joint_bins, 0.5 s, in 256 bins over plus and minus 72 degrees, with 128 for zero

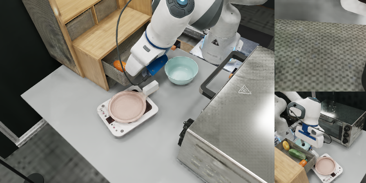R joints 20 -15 -24 -148 -41 128 -20, 415 -87 163, 0 -42 -91, 100 0 0, 47. Camera 828 285 715, -42 -44 -79, -64 76 -8

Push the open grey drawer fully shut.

124 133 123 127 124 136 126 152
